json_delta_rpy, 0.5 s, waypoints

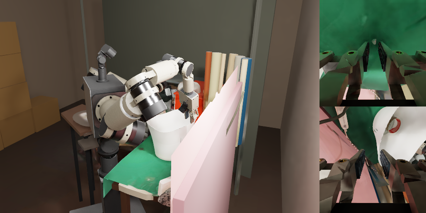R 328 -388 290, 29 42 -86, -33 89 32, 27. L 385 -20 21, 25 -13 -96, 48 87 0, 16. Camera -230 -1394 766, 35 87 -34, 93 -37 0

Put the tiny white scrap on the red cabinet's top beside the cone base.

{"right": {"position": {"x": 0.1, "y": 0.2, "z": -0.2}}, "left": {"position": {"x": -0.7, "y": 0.6, "z": -3.7}, "rotation": {"roll": 0.1, "pitch": 0.0, "yaw": 0.0}, "grip": 0.20}}
